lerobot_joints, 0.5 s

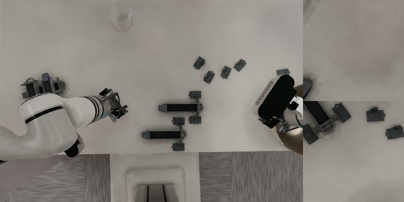R joints 38 61 -139 -102 -107 -70 -186, 280 -310 122, 3 -5 -100, 83 -55 6, 30. L joints -46 -87 139 93 118 66 -10, 313 116 84, 11 -19 -98, 81 58 -2, 44. Camera 295 20 720, 3 0 -100, -2 -100 0
{"right_j1.pos": 38.4, "right_j2.pos": 61.0, "right_j3.pos": -139.3, "right_j4.pos": -101.6, "right_j5.pos": -107.1, "right_j6.pos": -70.1, "right_j7.pos": -186.3, "right_grip.pos": 47, "left_j1.pos": -46.4, "left_j2.pos": -87.0, "left_j3.pos": 139.0, "left_j4.pos": 93.1, "left_j5.pos": 118.5, "left_j6.pos": 66.0, "left_j7.pos": -9.9, "left_grip.pos": 70}

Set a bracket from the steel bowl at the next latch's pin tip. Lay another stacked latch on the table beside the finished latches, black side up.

{"right_j1.pos": 21.2, "right_j2.pos": 50.1, "right_j3.pos": -129.9, "right_j4.pos": -81.2, "right_j5.pos": -87.7, "right_j6.pos": -58.8, "right_j7.pos": -265.1, "right_grip.pos": 49, "left_j1.pos": -24.4, "left_j2.pos": -74.2, "left_j3.pos": 125.4, "left_j4.pos": 102.7, "left_j5.pos": 129.1, "left_j6.pos": 68.8, "left_j7.pos": -40.0, "left_grip.pos": 71}
